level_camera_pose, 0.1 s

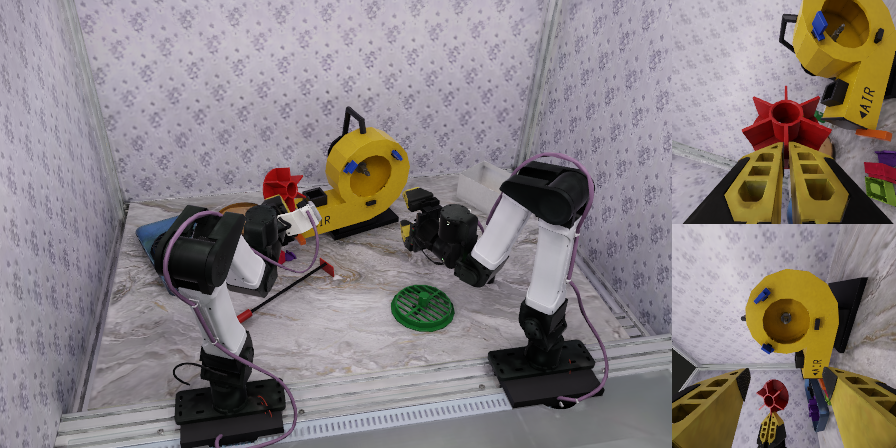R 157 766 1120, -45 0 89, 0 100 0, 71. L -123 724 1084, 10 -4 99, 41 91 0, 4. Camera 941, 0 58 81, 100 0 0
R539692530455500589500600500071 L469681521510496599541591500004

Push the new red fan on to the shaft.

R539691530455500589500600500072 L481677517531493595520598501000
